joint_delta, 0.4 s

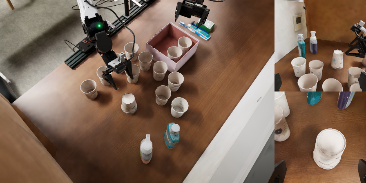R joints -25 75 33 5 -10 -11, 346 -380 138, 77 -17 -62, -18 -98 5, 81. L joints -20 107 59 46 54 1, 403 -44 259, 28 -96 -1, -96 -28 1, 91. Camera 665 -661 871, -30 35 -89, 76 65 0

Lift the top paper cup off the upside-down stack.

R477501493522485523499 L476537531502494498501
